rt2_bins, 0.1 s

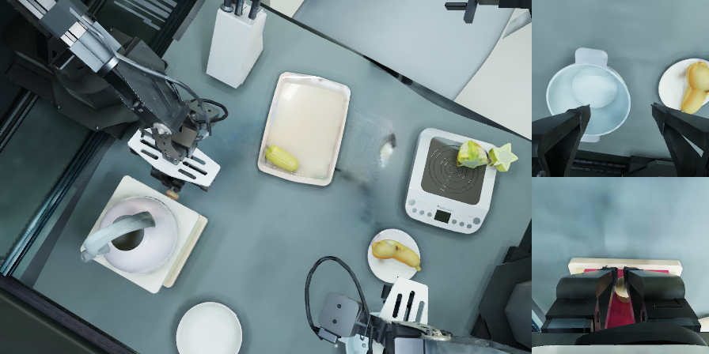R 119 -227 55, 31 -3 -95, -1 100 -4, 4. L 151 198 112, -1 0 -100, -98 -19 1, 61. Camera 135 -18 766, -16 -9 -98, -48 87 -1

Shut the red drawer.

0 128 128 128 128 128 128 241 128 128 128 128 128 128 2
